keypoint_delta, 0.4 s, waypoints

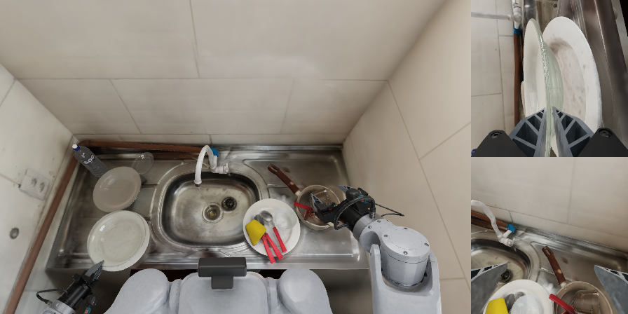R 263 672 254, -25 59 77, 95 0 31, 82. L -483 1003 103, 35 35 87, -9 93 -34, 6. Camera 1082, 1 88 48, 100 -1 0

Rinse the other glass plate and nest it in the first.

L500467499498497502497507498
